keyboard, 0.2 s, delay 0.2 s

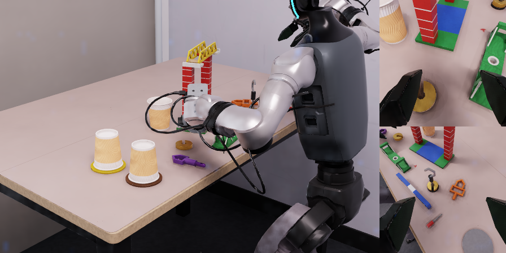R 299 356 1602, -77 59 -24, -28 1 96, 82. L 31 504 1279, 7 51 86, 100 -4 -6, 68. Camera 564, 0 37 93, 100 -1 0

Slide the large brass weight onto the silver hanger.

L> a5 f6 s3 q1
